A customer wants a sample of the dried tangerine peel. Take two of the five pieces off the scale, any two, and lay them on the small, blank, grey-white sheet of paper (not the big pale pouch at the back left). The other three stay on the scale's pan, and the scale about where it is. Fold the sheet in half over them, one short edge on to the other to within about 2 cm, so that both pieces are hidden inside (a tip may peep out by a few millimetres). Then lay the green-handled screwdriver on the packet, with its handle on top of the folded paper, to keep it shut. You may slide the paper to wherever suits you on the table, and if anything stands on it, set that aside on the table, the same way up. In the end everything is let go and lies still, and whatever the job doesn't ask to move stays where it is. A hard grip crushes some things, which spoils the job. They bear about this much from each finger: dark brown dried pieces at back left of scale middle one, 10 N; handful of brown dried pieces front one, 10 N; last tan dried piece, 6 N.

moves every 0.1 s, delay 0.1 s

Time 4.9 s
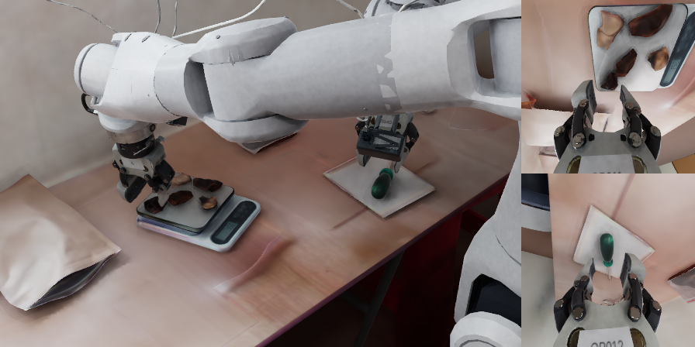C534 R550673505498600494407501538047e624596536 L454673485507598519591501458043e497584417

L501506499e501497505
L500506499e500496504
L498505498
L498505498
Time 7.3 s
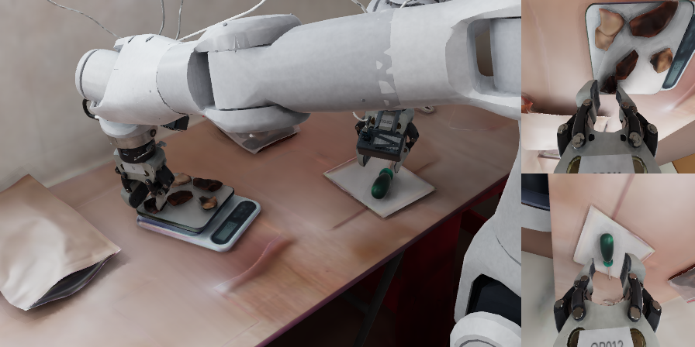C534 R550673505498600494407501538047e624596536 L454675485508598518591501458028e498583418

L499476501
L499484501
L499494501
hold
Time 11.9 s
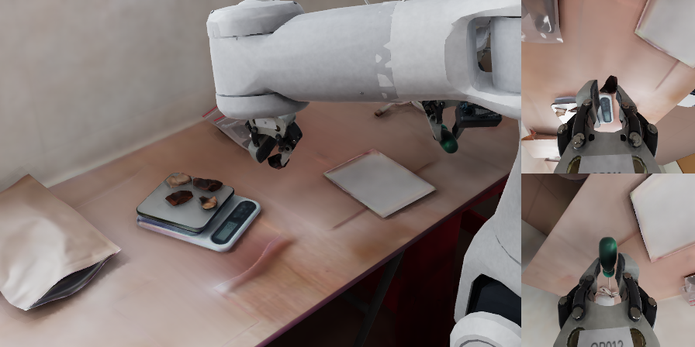C534 R583672527501600494400500492027e649567546 L506669507509598518587501450028e499581422

R521500516501493500490 L537501515500503500500e511512514
R521500514500493500490 L538501515
R521501512500494499490e511486497 L537501515501503499500
R520501512500494499490e505481496 L536501515
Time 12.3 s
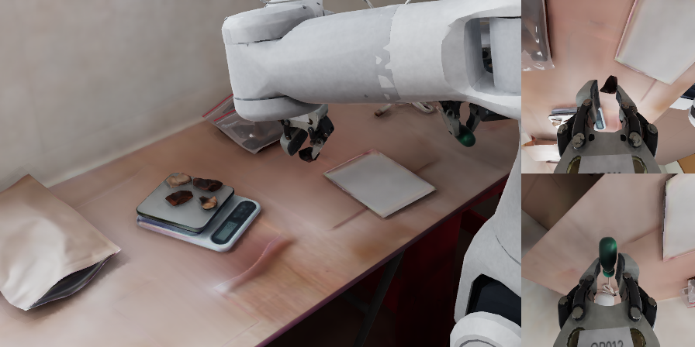C534 R591672533502600494402500481027e655563546 L519669513509598517585502448028e503584428

R521501514501493499490 L536501515500502499500
R521502514500493500490 L535501515500502500500
R515509509500496500490e497487497 L534505514500502500500
R509514506500498500490e486490498 L534509513
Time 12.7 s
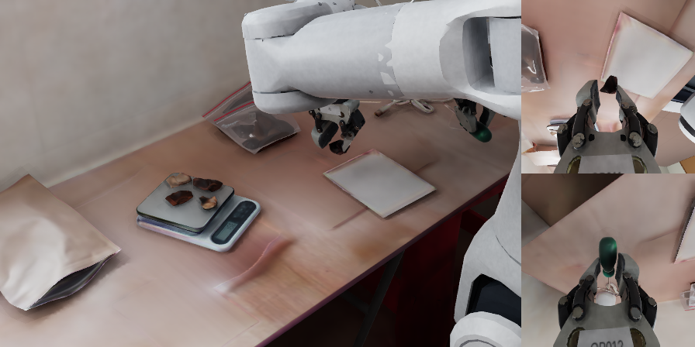C534 R599673538502600494404500471027e657557544 L533669519510598518584502446028e508586435

R506510505 L520507507
R504509503 L516509505
R502510501 L515512507
R502511502e485496499 L520513506e516513509
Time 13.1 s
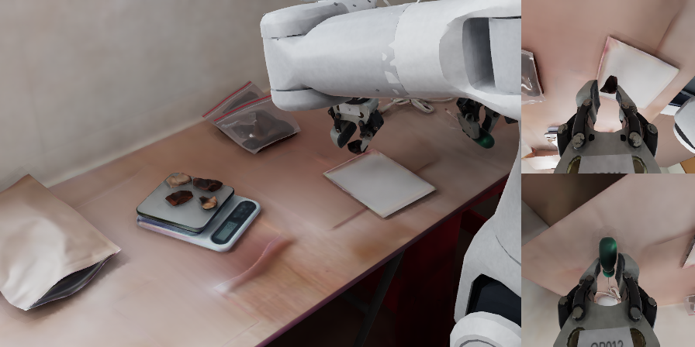C534 R600677539502600494405500470027e654555544 L541672523510598518584502445028e513589439

R502507502e484492498 L512509504e511510505
R502505503 L509509502
R501505502 L506509502
R500506501 L506510502
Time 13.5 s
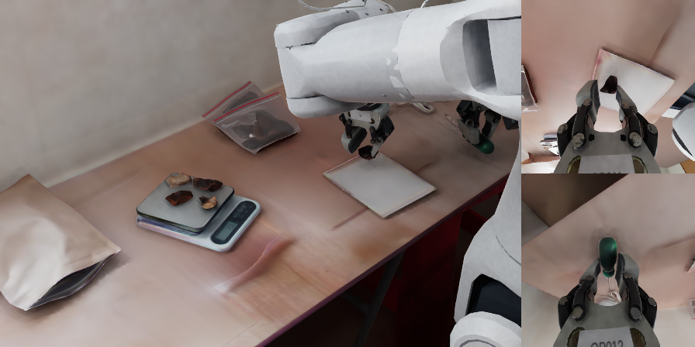C534 R601680539502600494405501470027e650554544 L545676525510598518584502445028e517592442

R500505501 L505509501
R500504501e490498499 L504508500
R499504500e489497499 L504508500
R500504502 L505508501
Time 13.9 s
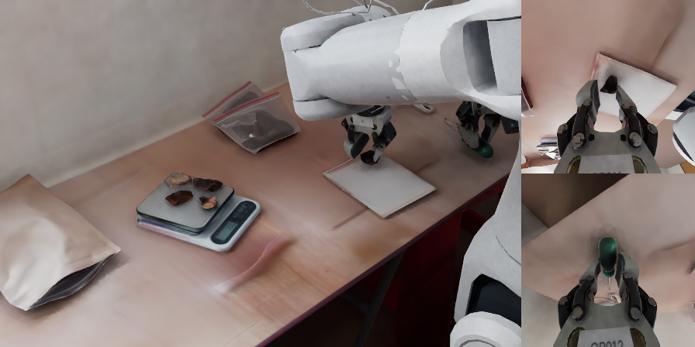C534 R601682539502600494405500470027e648555544 L547679525510598518584502446028e519593442

R500504502 L505507501
R501502501 L503504500
L502502499
L502501500
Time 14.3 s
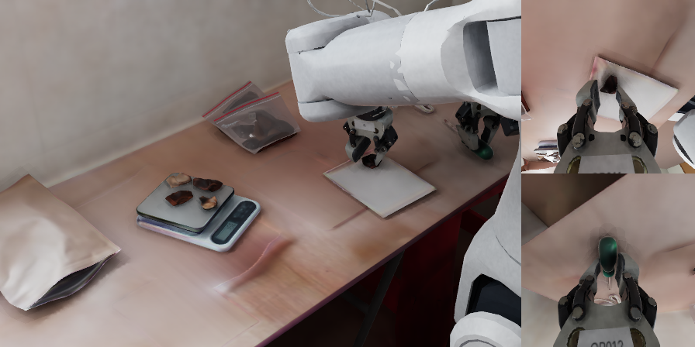C534 R601683539502600494405501470027e647555544 L548681526510598518584501445028e520594443

L502501500
L502501500
L502501500
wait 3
R500500500500499500520 L500500500500501500514
R500500500500499500520 L500500500500500500514
R500500499500500499514 L500500500500500500509
hold
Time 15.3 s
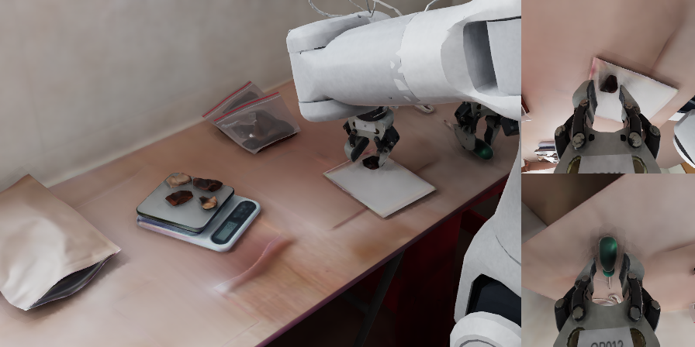C534 R601683539503600495405501469044e647555544 L548681526510598517583501445040e520594443

hold
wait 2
R500491501 L500487500
R500481500 L499475500
R499474500 L487473498500505501500
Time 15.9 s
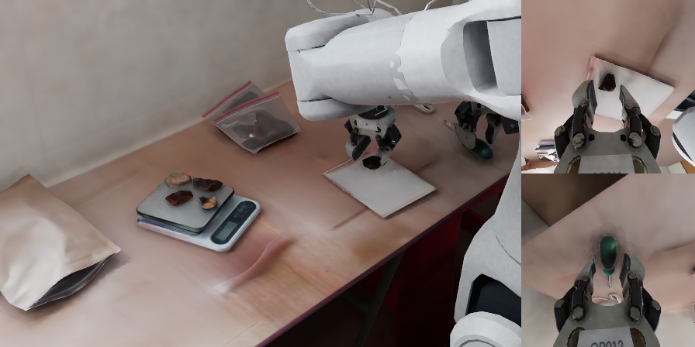C534 R601681539503600495405502469045e647553543 L549679525510598516583501444041e519593443

R500472500 L476478494499509501500
R500483500 L467486490498511502500
R500494500 L465490490499513502500
Re493493497 L464493489499513502500
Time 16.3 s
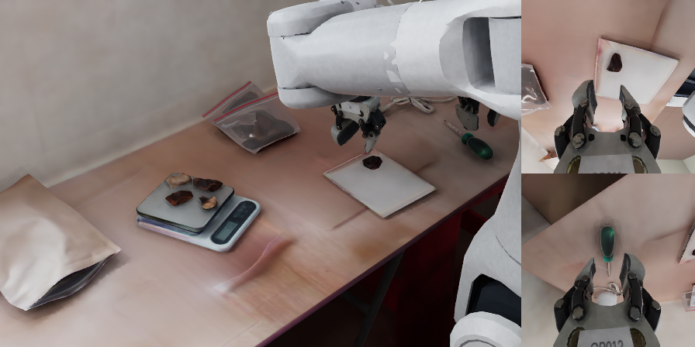C534 R601672540503600495405501469045e650548542 L540671522511598513574501433041e514588441

Re492492497 L463495488498512502500
L463496488498513503500
L463497488499513503500
L463498488499513503500
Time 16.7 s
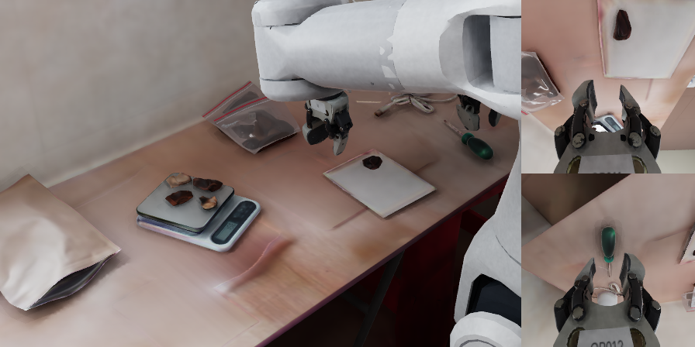C534 R601672539503600495405502469045e648546541 L527669517511599509558501419041e509584437

L462499487498512503500
L463500487498512503500
Re494495497 L463500487499513503500
Re493495497 L462500487499513503500
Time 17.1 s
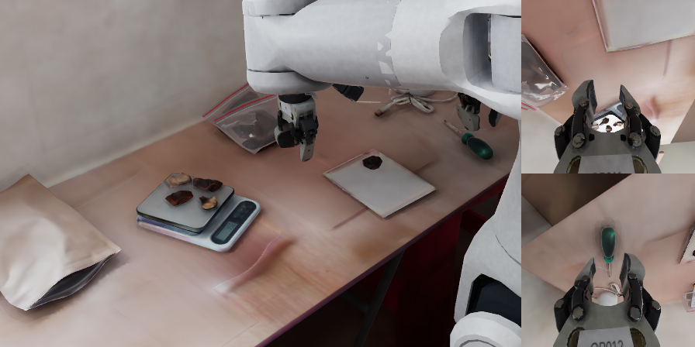C534 R601672539503600495405501470045e648546541 L514669513510599505541501409041e507579436

L455499484498514506500e505456515
L455499483498514507500
L457499485498514506500
L463500486499513503500e502492502
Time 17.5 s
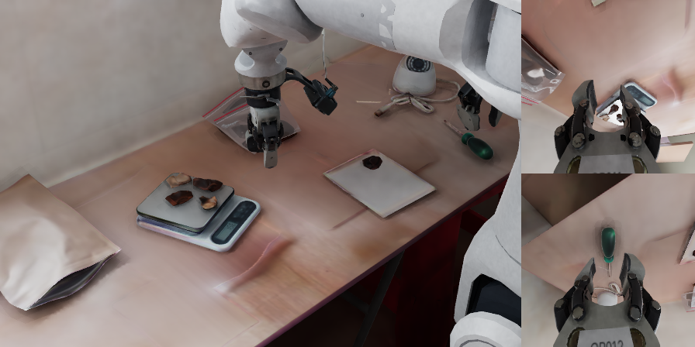C534 R601672539503600495405502469045e647545541 L500669508506600503520501402041e507566440

L463500487499512504500
L477499492499507503500
L481500494500506502500
L480500494500509502500e504494505
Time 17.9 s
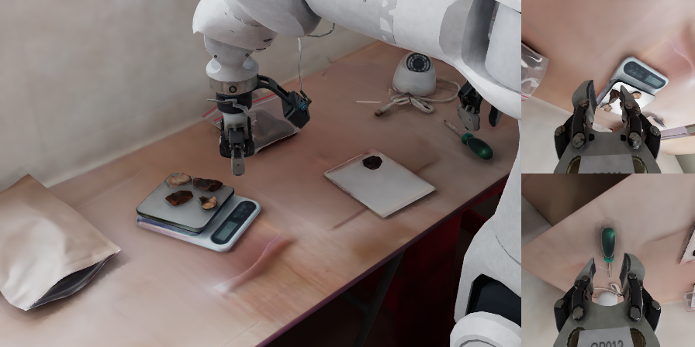C534 R601672539503600495405501469045e647545541 L488670504503600501505501400041e508564440

L477500492500508502500e505494505
L483499495500505503500
L486499495500503502500
L489499496500504501500
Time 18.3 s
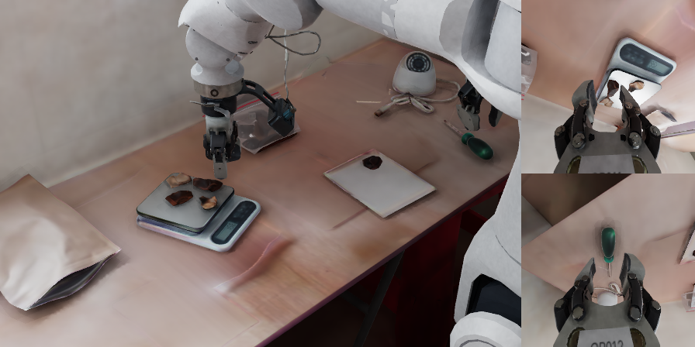C534 R601672539503600495405501469045e647545540 L482670501501600501495501400041e509563441

L489499496500504501500
L490500497500503501500
L491500498500502501500e504498504
L492500498500502501500e504498504
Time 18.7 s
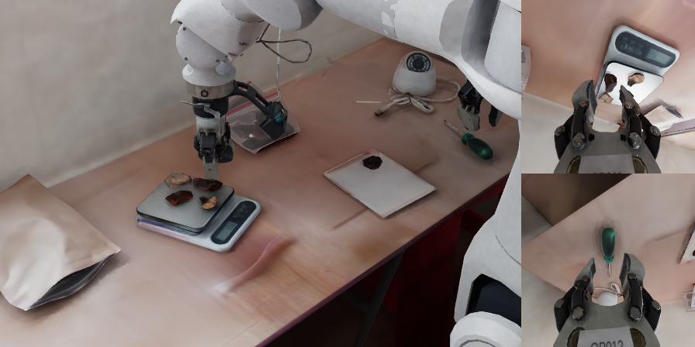C534 R601672539503600495405501469045e647545540 L479670500500600501490501400041e509563441

L491499497500503501500
L491499497500503501500
L495499498
L497500499
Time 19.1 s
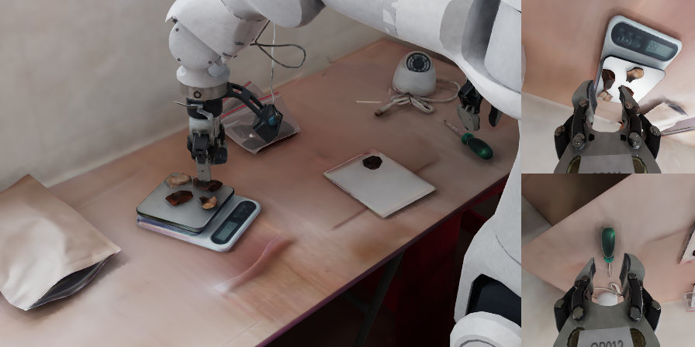C534 R601672539503600495405501469045e647545540 L476670499499600501486500401041e509563442

hold
hold
hold
hold
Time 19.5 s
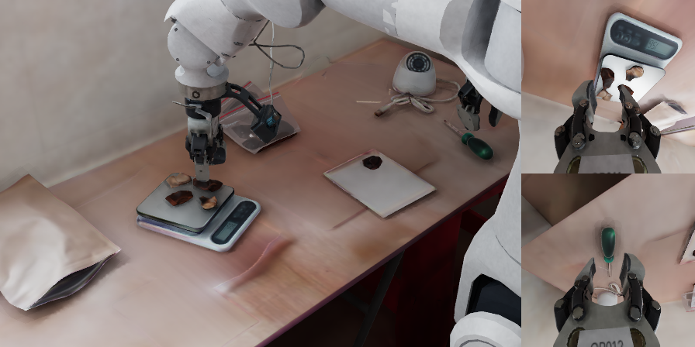C534 R601672539503600495405501469045e647545540 L476670499499600501486500401041e509563442

L500506499
L500512499501499499500
L501515499
L501514500
L501508501501500500495
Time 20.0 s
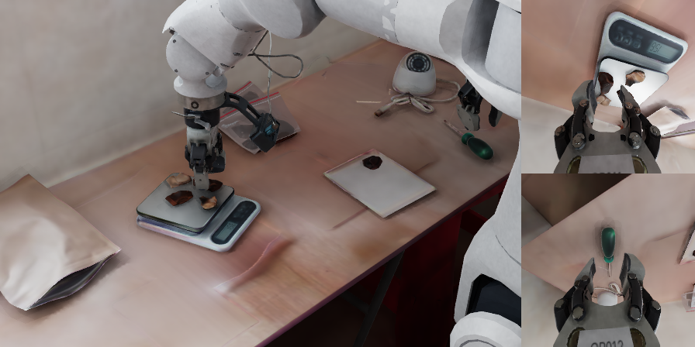C534 R601672539503600495405501469045e647545540 L475674499499600501487501401041e509566442

L501503501501500500495
L501500501500500500492
L500499501500500500492
L500499501500500500492
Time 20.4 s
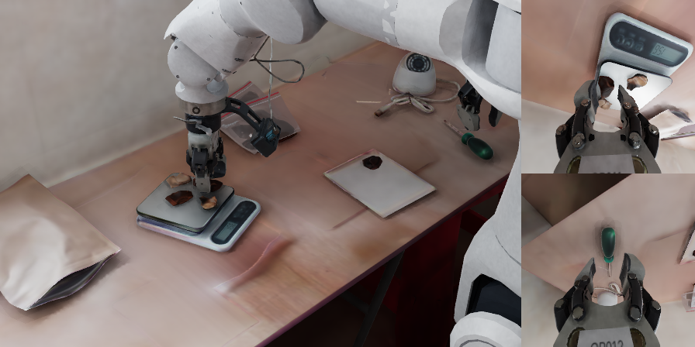C534 R601672539503600495405501469045e647545540 L476676499499600502487501401033e510567442

L501500501500500500492
L500500501500500500492
L500500501500500500492
L500500500500500500492
